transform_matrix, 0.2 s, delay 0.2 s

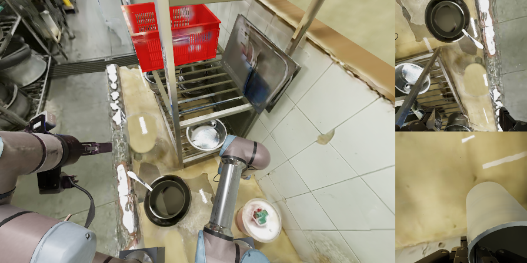R 581 -440 163, 2 -50 -86, 100 0 2, 8. L 377 276 972, 49 -2 -87, 1 100 -1, 88. Camera 133 -9 1432, 53 -8 -85, -8 -100 4
right matrix: 0.008 1.000 0.022 0.581 0.865 0.004 -0.502 -0.440 -0.502 0.023 -0.865 0.163; gripper: 0.008
left matrix: -0.872 0.010 0.489 0.377 0.003 1.000 -0.015 0.276 -0.489 -0.012 -0.872 0.972; gripper: 0.088

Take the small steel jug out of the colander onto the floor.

right matrix: 0.041 0.999 0.001 0.580 0.864 -0.035 -0.502 -0.440 -0.502 0.021 -0.865 0.140; gripper: 0.000
